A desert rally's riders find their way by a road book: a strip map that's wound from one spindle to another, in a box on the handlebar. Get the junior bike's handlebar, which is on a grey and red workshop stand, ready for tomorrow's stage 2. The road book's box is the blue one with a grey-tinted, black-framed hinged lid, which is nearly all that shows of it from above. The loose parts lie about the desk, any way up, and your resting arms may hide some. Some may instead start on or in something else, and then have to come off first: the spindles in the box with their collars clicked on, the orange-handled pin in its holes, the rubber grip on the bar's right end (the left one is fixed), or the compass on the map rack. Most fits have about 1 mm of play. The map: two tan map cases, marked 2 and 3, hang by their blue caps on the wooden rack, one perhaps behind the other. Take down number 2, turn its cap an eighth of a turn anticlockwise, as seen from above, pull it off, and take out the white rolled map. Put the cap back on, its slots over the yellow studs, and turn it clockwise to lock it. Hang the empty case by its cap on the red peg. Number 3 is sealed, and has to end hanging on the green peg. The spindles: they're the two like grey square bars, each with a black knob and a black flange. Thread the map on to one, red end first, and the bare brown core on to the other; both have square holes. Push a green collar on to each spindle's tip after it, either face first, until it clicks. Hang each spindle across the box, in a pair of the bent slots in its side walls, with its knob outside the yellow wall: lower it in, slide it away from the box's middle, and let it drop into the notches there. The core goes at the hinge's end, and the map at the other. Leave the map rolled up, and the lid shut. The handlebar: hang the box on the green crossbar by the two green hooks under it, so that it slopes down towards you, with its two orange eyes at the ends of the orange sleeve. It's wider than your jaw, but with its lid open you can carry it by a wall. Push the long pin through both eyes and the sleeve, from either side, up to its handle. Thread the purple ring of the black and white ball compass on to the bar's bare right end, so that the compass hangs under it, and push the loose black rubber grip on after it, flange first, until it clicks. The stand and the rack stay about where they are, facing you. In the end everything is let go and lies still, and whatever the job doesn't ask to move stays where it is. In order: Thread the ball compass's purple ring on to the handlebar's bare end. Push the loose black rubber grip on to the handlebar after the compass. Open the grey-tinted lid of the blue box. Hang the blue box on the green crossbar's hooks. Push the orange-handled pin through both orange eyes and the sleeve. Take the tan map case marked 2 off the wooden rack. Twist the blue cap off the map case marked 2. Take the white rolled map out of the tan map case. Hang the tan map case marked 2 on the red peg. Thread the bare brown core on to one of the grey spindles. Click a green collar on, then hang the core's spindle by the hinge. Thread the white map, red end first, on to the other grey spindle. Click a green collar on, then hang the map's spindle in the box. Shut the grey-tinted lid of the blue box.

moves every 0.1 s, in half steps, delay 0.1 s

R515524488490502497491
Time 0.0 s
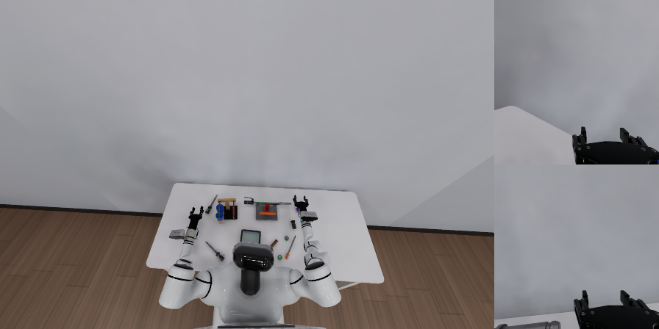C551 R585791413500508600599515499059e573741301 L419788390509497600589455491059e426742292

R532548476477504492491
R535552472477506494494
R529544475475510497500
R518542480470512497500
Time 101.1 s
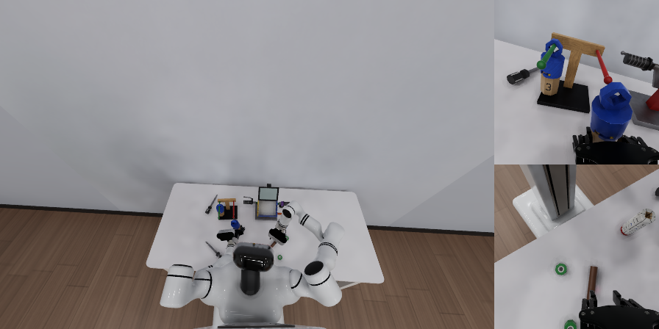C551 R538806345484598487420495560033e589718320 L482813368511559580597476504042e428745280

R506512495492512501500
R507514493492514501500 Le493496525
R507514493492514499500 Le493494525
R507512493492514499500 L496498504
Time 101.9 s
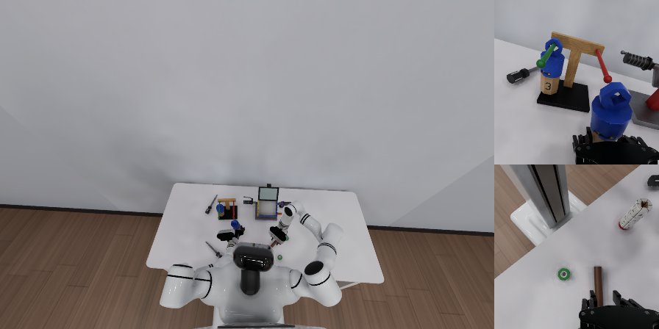C551 R540809344483597482429500570033e588719320 L483813368511559580597475504042e428745283

hold
hold
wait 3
L498498516500496500490
L496496535502494500490
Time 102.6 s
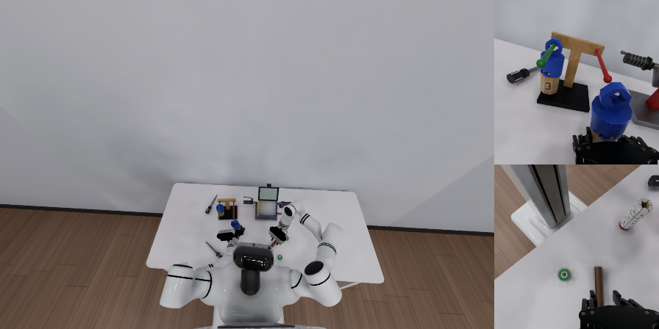C551 R540810344483597482429500570033e588720320 L482813368511559580597475505042e428744284

L499494542
L504498538
L500498536499500506490e507490544
L496500535499500512490e511490547
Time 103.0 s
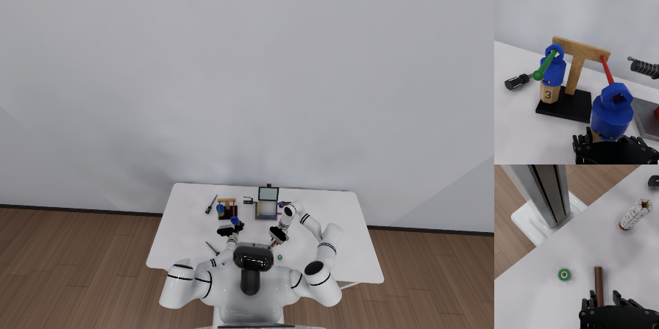C551 R540810344483597482429501570033e588720320 L481813376508559580597476508042e430744288

L490496533500502518490
L487500526500502520490
L488498519500500516490
L491500513500500514490
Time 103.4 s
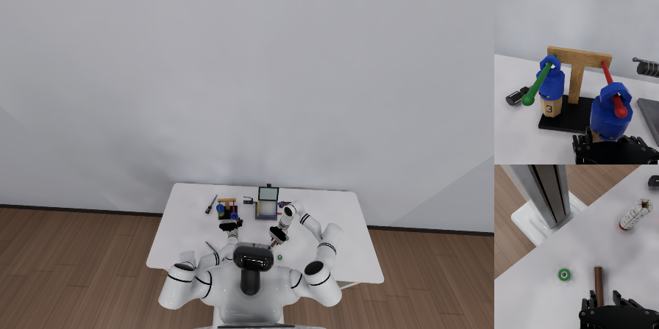C551 R540810344483597482429501570033e588720320 L478813381501560580599489507042e432742296

L497500510501500508490e509490529
L499502508501500506490e509488531
L496500515501500508490
L492502515501500508490
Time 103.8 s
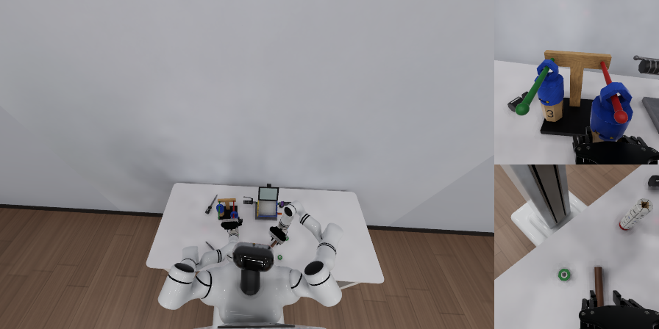C551 R540810344483597482429501570033e588720320 L477814383498560580600495507042e434741300

L497506512499500508490
L499504508
L504500502e502492516
Le499494512
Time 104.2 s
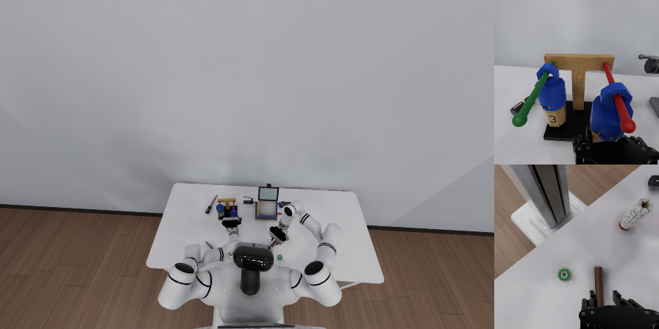C551 R540810344483597482429501570033e588720320 L475814386494560580600500507042e437740302

L500496504
hold
hold
hold
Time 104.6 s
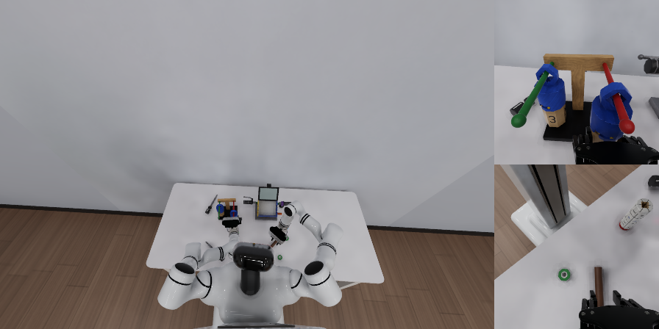C551 R540810344483597482429501570033e588720320 L476814386494560580600500507042e437739304

hold
L502500500500500500517
L500500500500500500517
L501484476500500500514
L501466452
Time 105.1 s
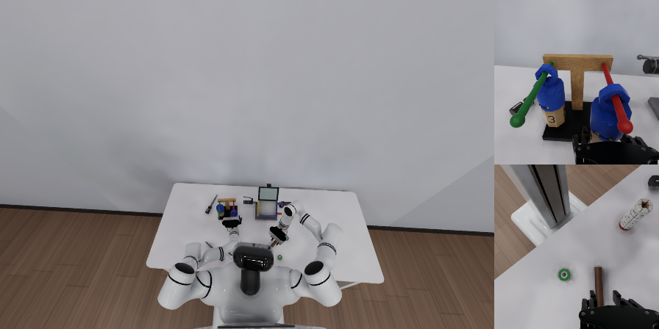C551 R540810344483597482429501570033e588720320 L476813385494560580600500507056e436739303

L497468450
L473478453494502497491
L454484449489508495491
R500500500 L438488450490506497494
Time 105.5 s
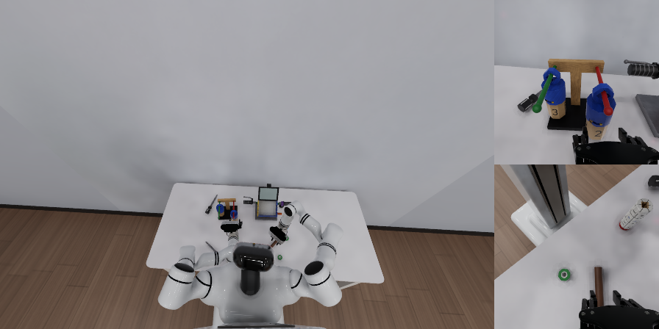C551 R540810344483597482429501570033e588720320 L476807375498562578600498504052e428739300

R500500500 L429492459492506499500
L426496468492508497500
L425498474492508499500e417468455
L423504490496506502500e430472449
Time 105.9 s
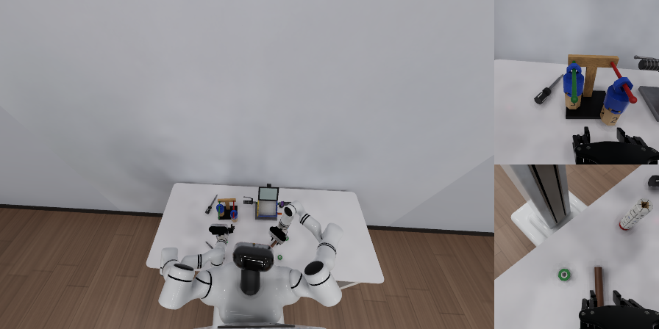C551 R540810344483597482429501570033e588720320 L464805367505567574600495498049e411734296

L422510500498504502500
L418510507500506504500
L422510523500508504500
L425514532497510506500e459460494
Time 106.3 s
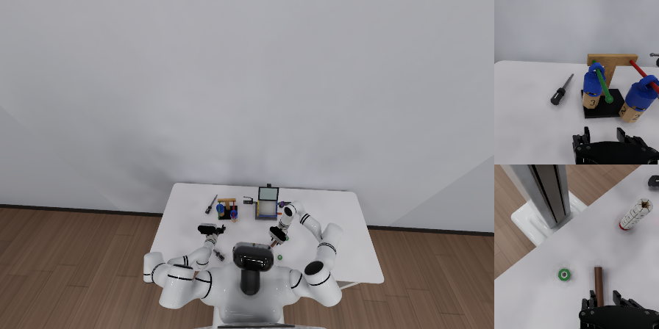C551 R540810344483597482429501570033e588720320 L452805367508567574600495493049e400728290

L430510540497512506500e468460499
L438512541494514503500
L443512548492516505500
L448504558495516507500
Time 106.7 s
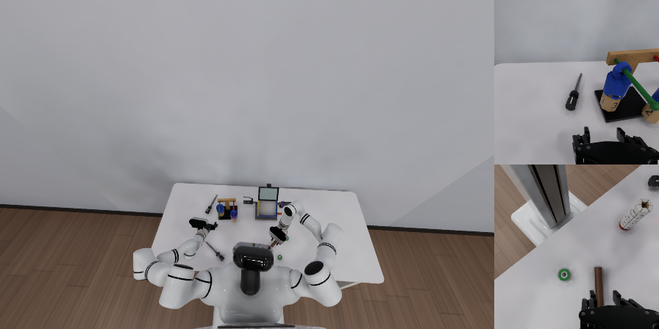C551 R540810344483597482429501570033e588720320 L439809374513570570599497485049e393720291

L466502540496512504500
L473502533496512502500
L477506529494512503500
L473502533496508504500
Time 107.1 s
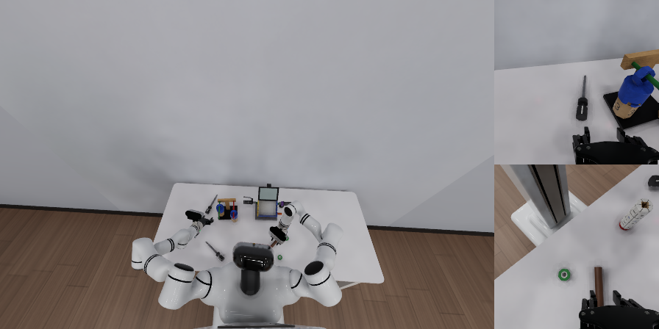C551 R540810344483597482429501570033e588720320 L431810383518573566597499474049e392712300

L483500526496508502500
L486500520496506500500
L486500518498504502500
L490500515498504502500
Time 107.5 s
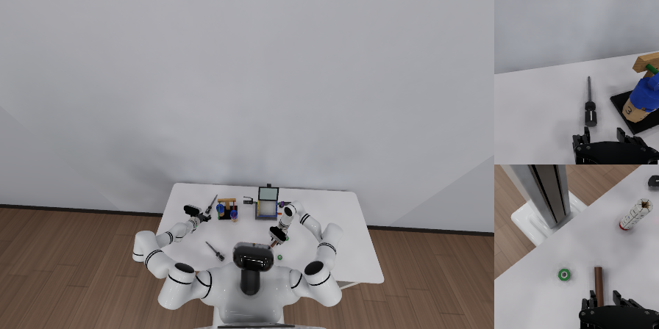C551 R540810344483597482429501570033e588720320 L428811388520575563595500469049e393708305

L491502513498504500500
R500500500 L491500513498504500500
L489502511498504500500
L497500508
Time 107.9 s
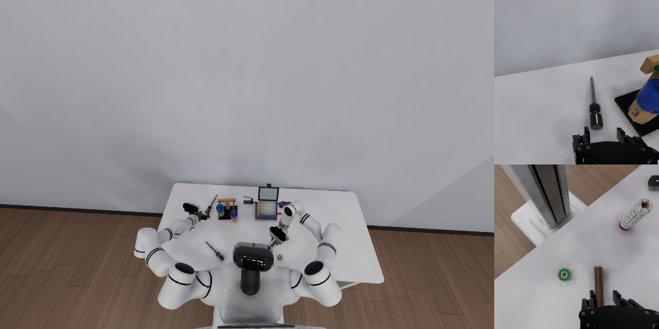C551 R540810344483597482429501570033e588720320 L426811390521576561594500467049e394707308

L498500504
hold
hold
hold
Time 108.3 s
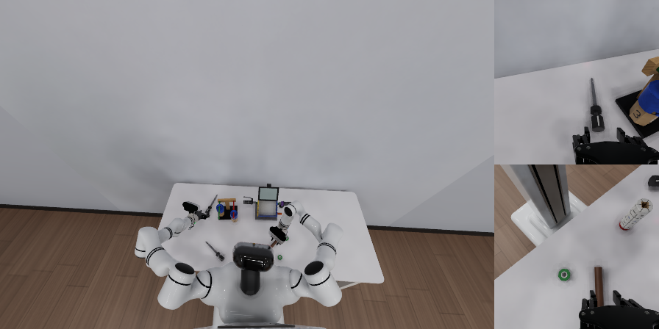C551 R540810344483597482429501570033e587720319 L425811391522576561594500466049e395707309

R494522499500500502500 L503520512
R491540495 L508532521
R491542491 L515532523500500500500
R493528495 L516520514
R494524497 L511516513
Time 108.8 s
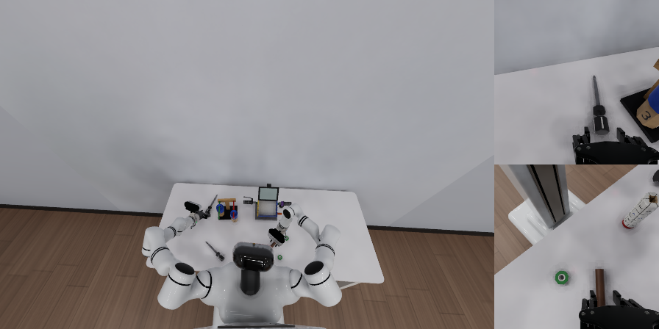C551 R538816343482597482428500570033e585722319 L426816395521577561594500467049e399712311

R495522494 L507514513
R497520494 L507514513
R498518496 L507512511
R500514496 L507508507
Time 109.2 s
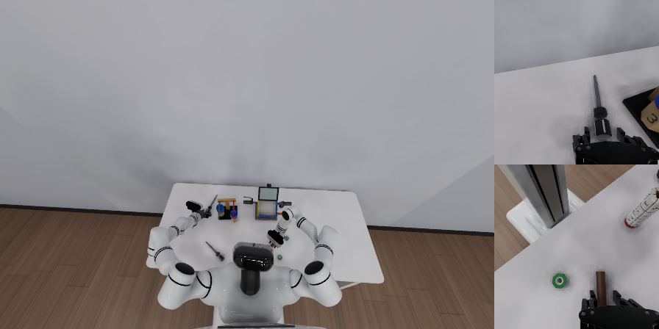C551 R537820343482597482428500570033e584724318 L427819397521577561594500467049e403715312

R498514496 L507508507
R498516496 L505508510
R498514496 L505508510
R500508496500502502467 L505506506500500500460
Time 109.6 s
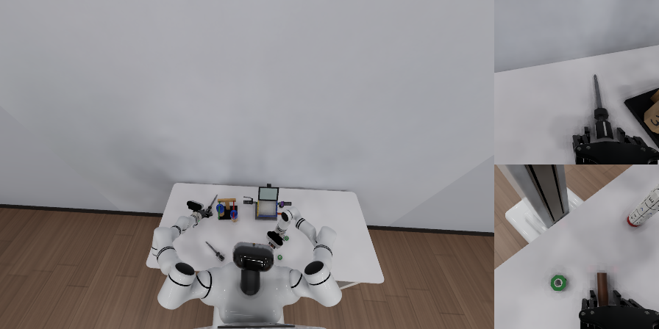C551 R537822342482597482428500570033e583725318 L428821398521577561594500467049e406718313

R502504498500502500467 L504502504500500500460
R502502500500500500480 L502498502500500500465
R502502502500500500484 L500500500500500500476
R502502502500500500484 L498500500500500500476
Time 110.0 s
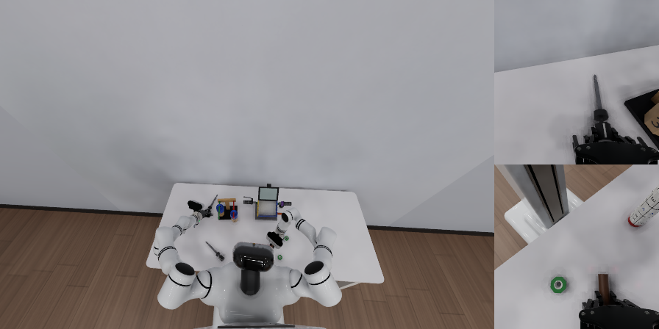C551 R537823342481596482429499570017e583726317 L428822399522577560594500467026e407718313

R502500502500500500484 L498500500500500500476
R502500502
R502502500
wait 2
L500470500
L500440498500502498490
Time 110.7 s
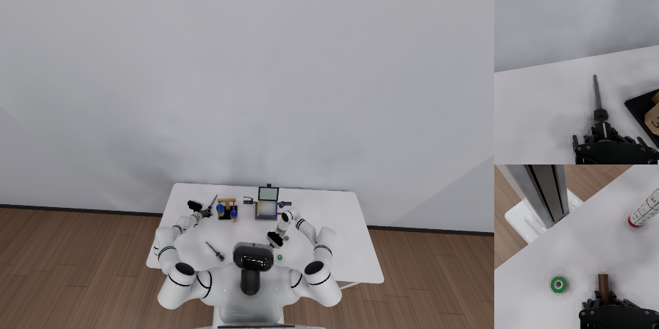C551 R537823342481596481429500570017e583726317 L429821399522577560594499467026e406717313

L492422497503508494490
L485420492507512491490
L486430481505512489490
L485436475503512488490
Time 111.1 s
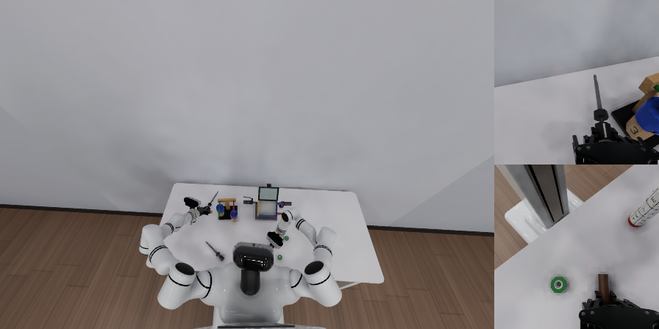C551 R537823342481596481429499570017e583726317 L430807397531574560592495460026e397707311

L487432477505514487490
L487432475505514487490
L488462483501508492490
L490460483501508492490
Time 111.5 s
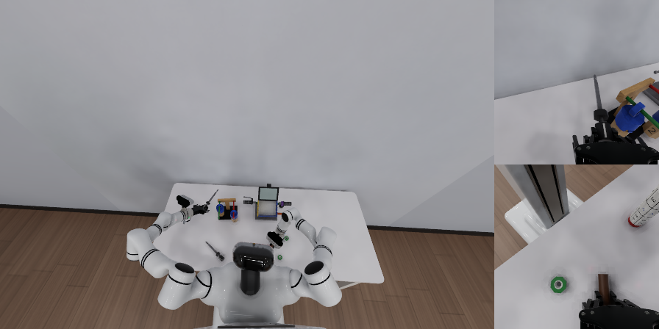C551 R537823342481596481429499570017e583726317 L429793393543568559586488451026e390701304

L498442478505512487490
L492430479504512485490
L499438468500516486490e487470489
L504440463502520486490
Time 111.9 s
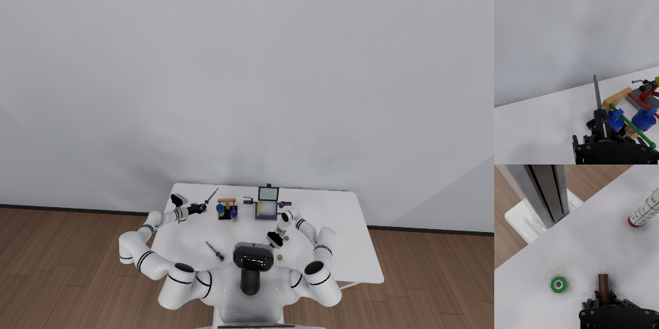C551 R537823342481596481429499570017e583726317 L429782389555562556580481443026e386697301

L505460475501514490490
R500476504 L517478468497514490490
R498450504502502500490 L533484452495520490490
R490442517506508501490 L545502447493522493490
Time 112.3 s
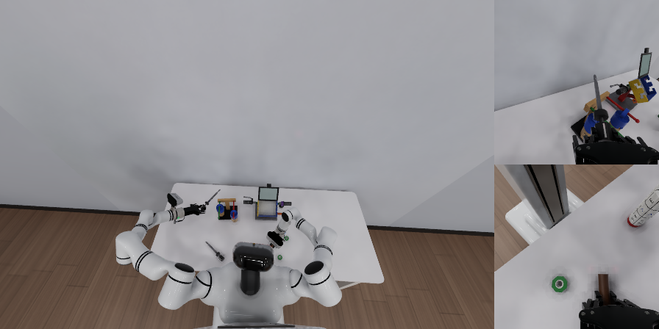C551 R537820342481597482429500571017e584725317 L432774382566557548570474434026e386695300

R485448528510512503490 L547518451491520495490
R487458528508512503490 L546522457492518497490
R487462526509514505490 L548524459492518497490
R483460530511516505490 L550526456492518497490
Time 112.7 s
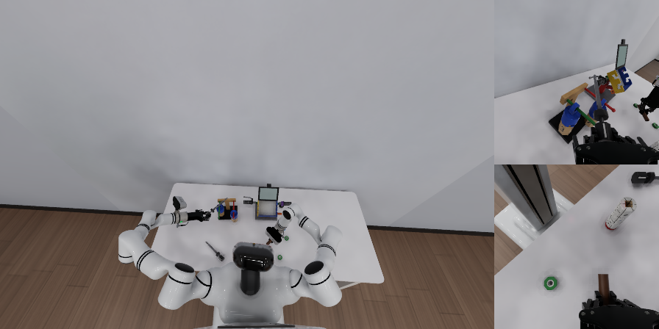C551 R534811347478597489437494577017e587722318 L441777372574557535560468426026e387696302

R481458532513516505490 L553530452492518497490
R488474519508508503490 L533518470494510499490
R488474519506508503490 L535518470494512499490
R485466528508516503490 L542526461492516499490
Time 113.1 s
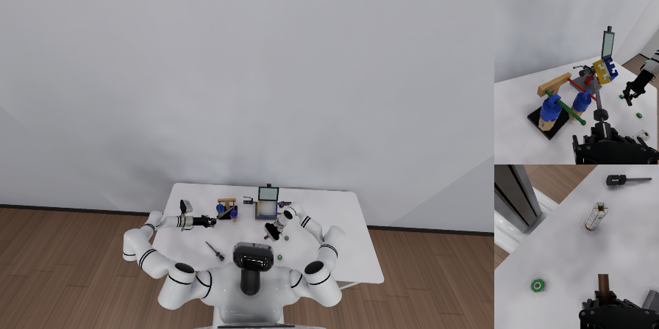C551 R531804353475597498445487583017e589721317 L449782364578558525552464422026e389699304

R480458534512516503490 L553530452490518497490
R486472520508508501490 L535518472494510497490
R486474518506508503490 L533518472494510497490
R482468524508514503490 L542526459492516499490
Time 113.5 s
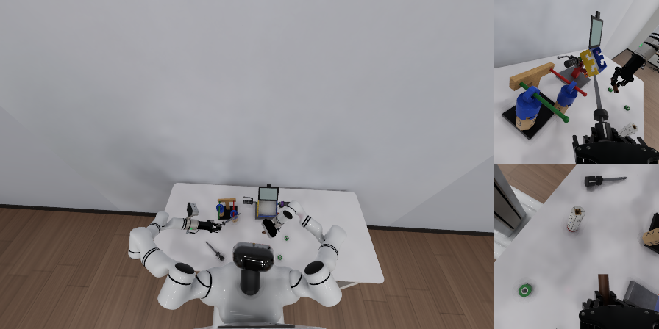C551 R528799358474596506454482587017e590720318 L457786358580558515544459420026e391702306

R479462526510514503490 L551528452492518497490
R486472516508506503490 L535516472494512499490
R485486506 L526516477496510498490
R484494500502502500490 L526514477496508498490
